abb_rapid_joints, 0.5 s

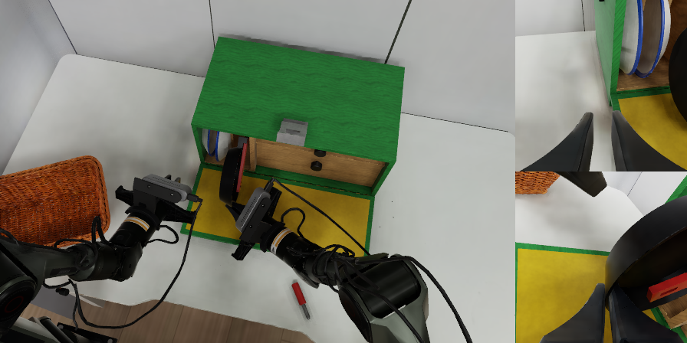R joints 41 124 -50 -22 -53 -22, 338 70 87, 49 82 -30, 83 -34 44, 3. L joints -25 93 -19 -24 -47 11, 350 200 127, 89 -13 -44, -14 -99 0, 14. Camera 12 -48 990, 42 8 -91, 20 -98 0
T_ROB_R: MoveAbsJ [41.5,123.7,-49.7,-22.0,-53.4,-21.7], vmax, fine, tool0;
T_ROB_R: g_MoveTo 3.0;
T_ROB_L: MoveAbsJ [-25.3,93.1,-19.5,-24.0,-46.8,11.0], vmax, fine, tool0;
T_ROB_L: g_MoveTo 13.7;

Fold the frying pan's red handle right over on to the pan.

T_ROB_R: MoveAbsJ [39.1,124.7,-53.0,-25.6,-50.8,-19.0], vmax, fine, tool0;
T_ROB_R: g_MoveTo 0.0;
T_ROB_L: g_MoveTo 15.0;
